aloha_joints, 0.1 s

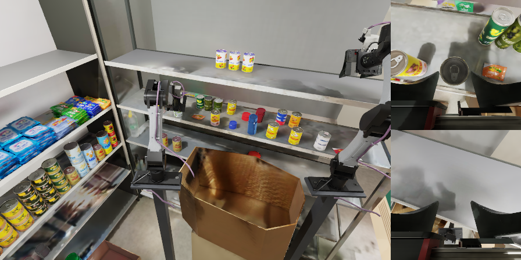R joints -17 75 116 -75 -14 -9, 275 -446 416, 84 -1 -55, -1 -100 0, 87. L joints 0 119 72 17 9 5, 552 373 58, 86 -16 -49, -18 -98 0, 87. Camera -650 189 779, 80 4 -60, 5 -100 0
[-0.005, 2.080, 1.255, 0.304, 0.151, 0.084, 1.00, -0.293, 1.307, 2.022, -1.309, -0.237, -0.161, 1.00]

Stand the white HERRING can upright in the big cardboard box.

[-0.012, 2.122, 1.320, 0.268, 0.142, 0.078, 1.00, -0.293, 1.307, 2.022, -1.309, -0.237, -0.161, 1.00]
